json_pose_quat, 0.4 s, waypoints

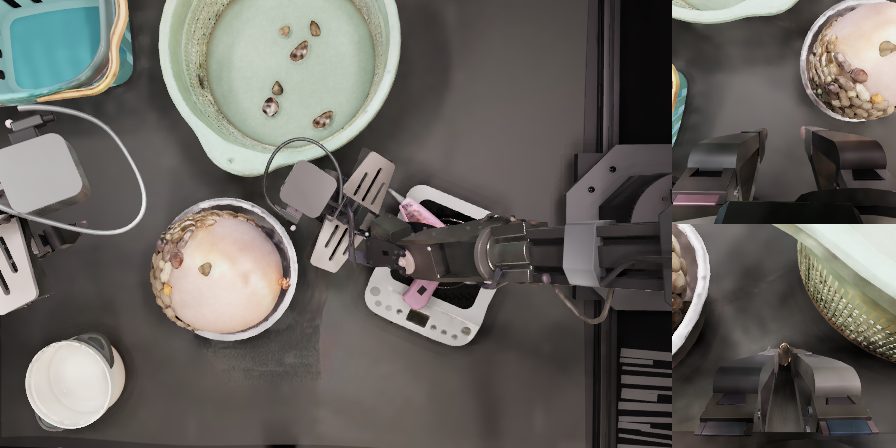R 51 -47 17, 36 62 -69, 88 -48 2, 9. L 20 165 215, 8 -16 -98, -90 -43 -1, 27. Camera 22 -132 689, -3 8 -100, 0 -100 -8
{"right": {"position": [0.051, -0.047, 0.017], "rotation": [0.191, -0.790, -0.472, -0.343], "gripper": 0.009}, "left": {"position": [0.020, 0.165, 0.215], "rotation": [0.046, 0.842, -0.532, 0.079], "gripper": 0.027}}

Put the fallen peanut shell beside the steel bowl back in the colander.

{"right": {"position": [0.036, -0.071, 0.108], "rotation": [0.199, -0.788, -0.470, -0.344], "gripper": 0.002}, "left": {"rotation": [0.047, 0.842, -0.532, 0.080], "gripper": 0.028}}
